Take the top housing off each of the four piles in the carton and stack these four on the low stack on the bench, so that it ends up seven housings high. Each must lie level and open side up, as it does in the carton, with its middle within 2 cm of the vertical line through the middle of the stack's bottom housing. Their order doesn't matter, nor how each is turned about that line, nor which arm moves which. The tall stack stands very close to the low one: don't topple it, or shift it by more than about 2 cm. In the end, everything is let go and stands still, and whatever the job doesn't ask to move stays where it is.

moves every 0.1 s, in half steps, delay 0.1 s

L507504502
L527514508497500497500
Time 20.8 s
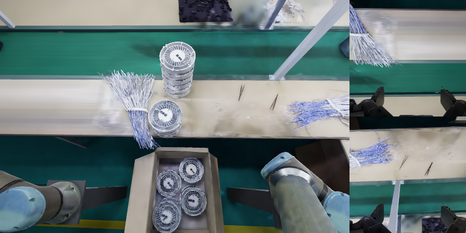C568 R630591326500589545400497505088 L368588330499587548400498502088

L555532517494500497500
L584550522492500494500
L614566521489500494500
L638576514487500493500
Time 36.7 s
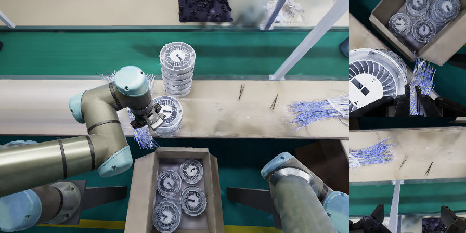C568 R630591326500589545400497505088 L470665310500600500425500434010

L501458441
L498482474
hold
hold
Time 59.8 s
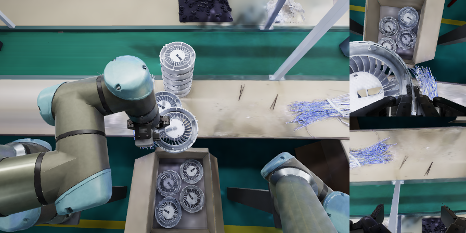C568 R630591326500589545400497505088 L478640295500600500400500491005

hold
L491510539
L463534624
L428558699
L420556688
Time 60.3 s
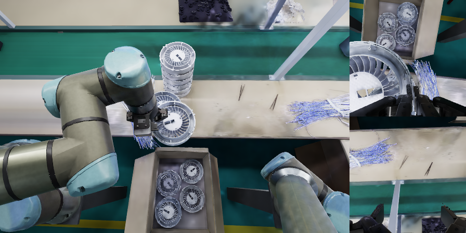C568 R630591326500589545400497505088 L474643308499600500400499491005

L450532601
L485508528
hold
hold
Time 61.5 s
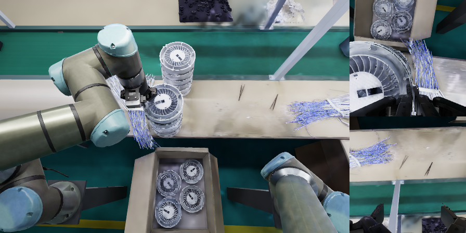C568 R630591326500589545400497505088 L466650326500600500400500491005

L499508499
L500508500
L499508499
L499508499
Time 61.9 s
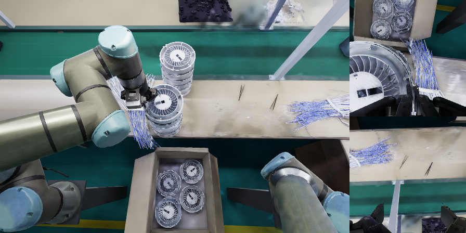C568 R630591326500589545400497505088 L466651326500600500400500491005

L499508499
L500508500
L499508499
L499508499
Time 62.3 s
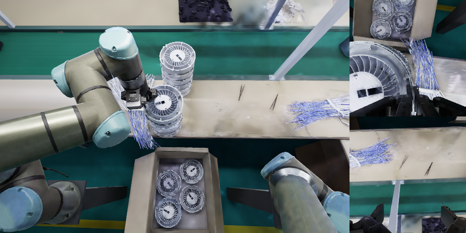C568 R630591326500589545400497505088 L466652326500600500400500491005

L499508499
L500508500
L499508499
L500500500
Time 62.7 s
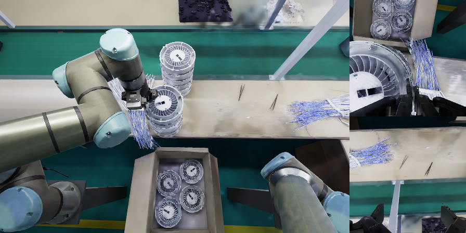C568 R630591326500589545400497505088 L466652326500600500400500491005

hold
hold
hold
L500502500500500500514
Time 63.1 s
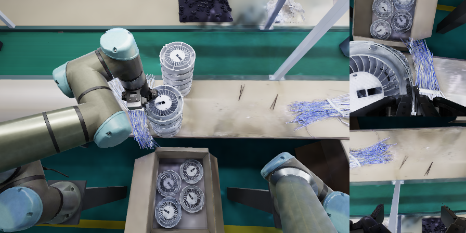C568 R630591326500589545400497505088 L466652326500600500400500491005

L500500500500500500506
L501482499500500500506
L501464499500500500495
L513436479
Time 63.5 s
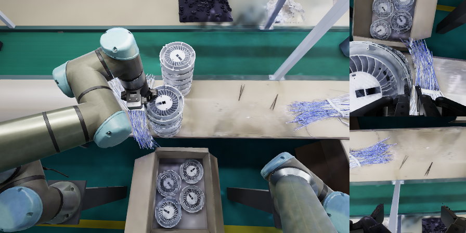C568 R630591326500589545400497505088 L466651326500600500400500491011

L522424462
L538416433
L544420419
L553424405
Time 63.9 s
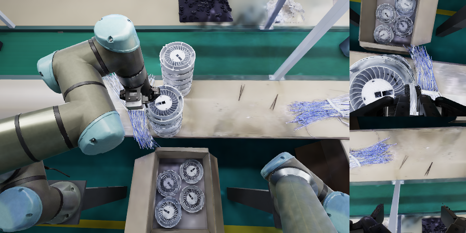C568 R630591326500589545400497505088 L471638318500600500400500491010

L553426405
L534452440
L515478475
hold
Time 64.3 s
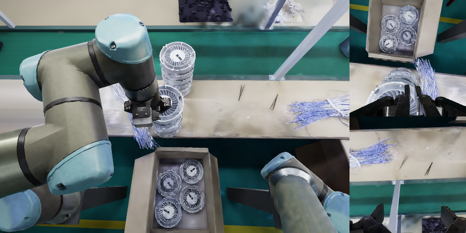C568 R630591326500589545400497505088 L478627304500600500400500491010

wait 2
L506506500
L523522500
L550546497
L577576493500502500500
L598602487
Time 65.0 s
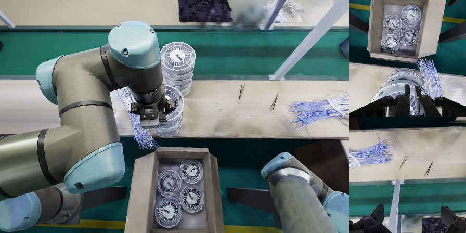C568 R630591326500589545400497505088 L484632304500600500400500491010

L611630480500504500500
L619654469500504500500
L623678457500506500500
L619700445
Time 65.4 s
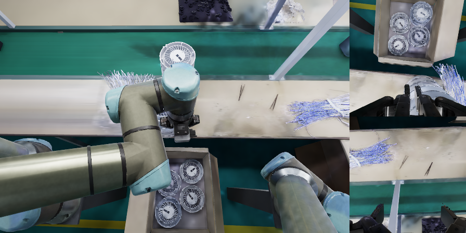C568 R630591326500589545400497505088 L504655300501600500400501493010

L606720434500506503500
L589734423
L568744415499506501500
L546748406500506500500
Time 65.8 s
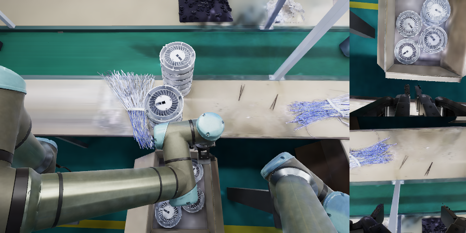C568 R630591326500589545400497505088 L523694288500600500400500496010

L519748404500506500500
L496742404501506501500
L472730410500506500500
L452716416499506501500
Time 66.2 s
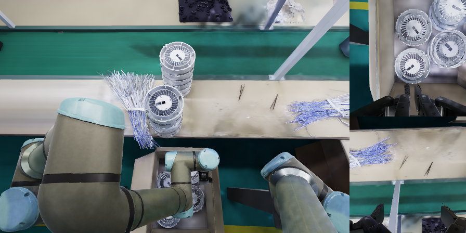C568 R630591326500589545400497505088 L527738271500600500400500500010

L438696424
L431674433499504501500
L426650443
L427624456501504501500
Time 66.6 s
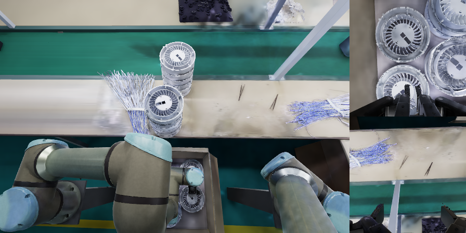C568 R630591326500589545400497505088 L517772258500600500400500503010

L434598466
L450570476
L468542487500502500500
L486518494
